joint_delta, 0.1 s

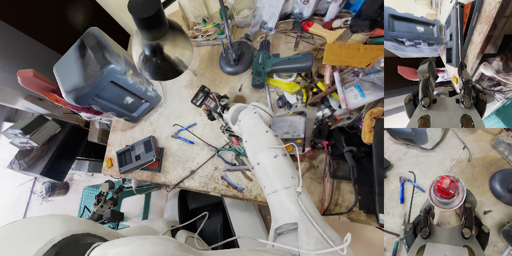R joints -102 -48 92 -93 -60 -33 11, 404 -315 82, 70 50 -50, 58 -81 0, 57. L joints 76 -25 1 -111 146 41 -34, 220 166 104, 78 -54 -30, -36 -1 -93, 49. Camera 92 -425 723, 34 29 -90, -26 -89 -38

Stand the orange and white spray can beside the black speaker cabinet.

R494504508487510502512459 L500500500500500500500501
